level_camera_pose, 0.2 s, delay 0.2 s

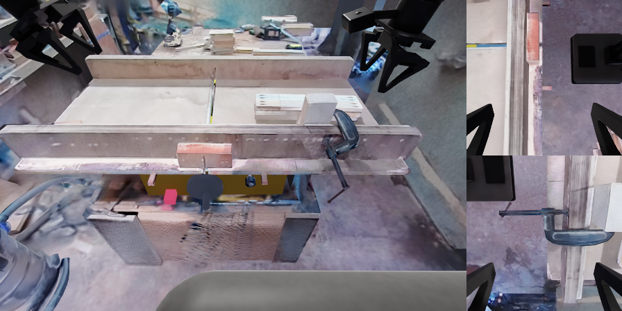R 290 225 448, -15 99 0, 1 0 100, 89. L -288 188 450, 56 83 0, 0 0 -100, 89. Base. Camera 535, 0 72 70, 100 0 0
R572556362485599500501500600089 L428547363556583500500500400089 B500500500

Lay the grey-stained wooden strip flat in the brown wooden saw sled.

B519494501
